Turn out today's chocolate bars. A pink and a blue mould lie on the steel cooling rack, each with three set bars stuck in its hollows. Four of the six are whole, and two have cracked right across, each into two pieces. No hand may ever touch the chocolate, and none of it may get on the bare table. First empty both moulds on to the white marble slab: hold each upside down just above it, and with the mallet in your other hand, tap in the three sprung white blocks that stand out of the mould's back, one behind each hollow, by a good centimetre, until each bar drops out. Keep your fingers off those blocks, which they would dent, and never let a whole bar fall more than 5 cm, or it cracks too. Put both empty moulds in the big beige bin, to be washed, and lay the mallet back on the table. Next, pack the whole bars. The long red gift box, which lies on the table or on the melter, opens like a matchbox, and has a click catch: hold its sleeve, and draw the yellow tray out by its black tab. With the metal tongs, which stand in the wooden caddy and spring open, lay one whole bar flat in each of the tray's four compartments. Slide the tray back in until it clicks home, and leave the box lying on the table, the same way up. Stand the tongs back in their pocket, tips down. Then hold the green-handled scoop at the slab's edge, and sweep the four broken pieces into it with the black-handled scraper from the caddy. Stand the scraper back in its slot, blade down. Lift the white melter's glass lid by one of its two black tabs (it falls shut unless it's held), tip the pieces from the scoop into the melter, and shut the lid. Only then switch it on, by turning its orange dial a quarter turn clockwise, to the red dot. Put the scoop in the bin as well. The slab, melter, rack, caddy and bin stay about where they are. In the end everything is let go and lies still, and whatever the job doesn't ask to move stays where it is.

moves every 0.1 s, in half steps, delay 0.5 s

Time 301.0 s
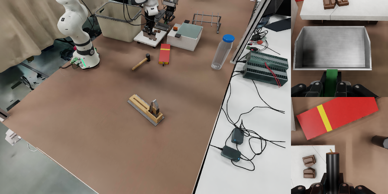C554 R504676527501600503451503413022e410546493 L543707610469580449413498549019e527552683

R505504519494502499490 L502490500
R506502515 L498492500
R504500511 L496492499
R505498505 L494494501
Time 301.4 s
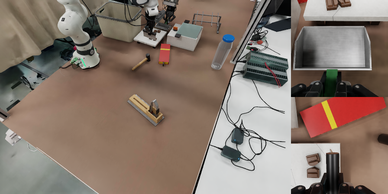C554 R505679531500600503452503413022e413547493 L545706610470579447413500549019e528552683

R504496501496504497490 L493498503
R504494501494504497490 L493500505
R502494500494504499490 L495502505
R500494500 L499502506
